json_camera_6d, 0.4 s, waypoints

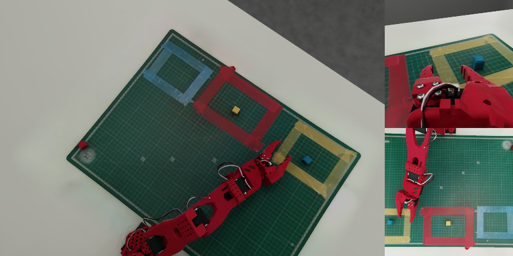R 220 57 710, 80 -44 41, 54 82 -18, 35. Camera 749, 0 -20 -98
{"arm": {"position": [0.220, 0.057, 0.710], "rotation": [0.262, -0.367, -0.893, 0.543, 0.821, -0.177], "gripper": 0.035}}

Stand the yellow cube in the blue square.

{"arm": {"position": [0.089, -0.023, 0.727], "rotation": [0.210, -0.509, -0.835, 0.831, 0.543, -0.122], "gripper": 0.035}}
